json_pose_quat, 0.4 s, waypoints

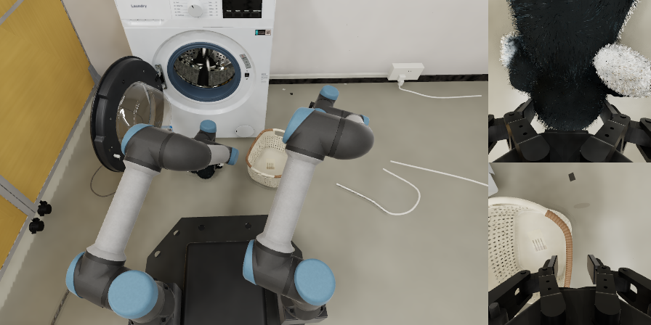R 727 -404 237, -4 19 -98, -38 -91 -16, 38. L 683 103 71, -17 14 -98, 13 -98 -16, 79. Camera -182 -39 1388, 56 -4 -83, -6 -100 0
{"right": {"position": [0.727, -0.404, 0.237], "rotation": [0.091, -0.977, 0.190, 0.036], "gripper": 0.038}, "left": {"position": [0.683, 0.103, 0.071], "rotation": [0.076, -0.991, -0.073, 0.078], "gripper": 0.079}}

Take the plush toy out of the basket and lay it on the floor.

{"left": {"position": [0.684, 0.102, 0.078], "gripper": 0.085}}
